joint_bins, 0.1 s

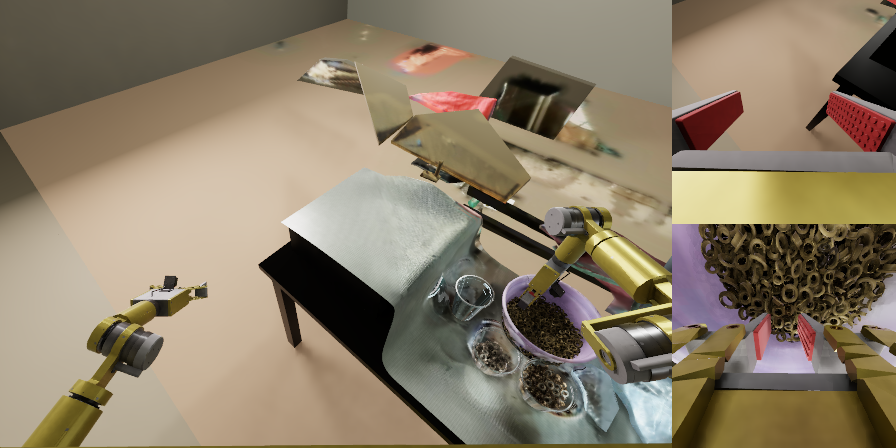R joints -53 77 -105 41 19 -76 -37, 538 -570 75, 1 0 -100, -60 80 -1, 31. L joints -79 -90 106 -100 20 45 -23, 564 422 127, 73 1 -68, 0 -100 -2, 83. Torso joints 322. Base. Camera 60 0 927, 68 0 -73, -1 -100 0

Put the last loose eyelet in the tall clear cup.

129 128 128 125 128 130 128 102 128 128 128 128 128 128 128 255 128 128 128 128
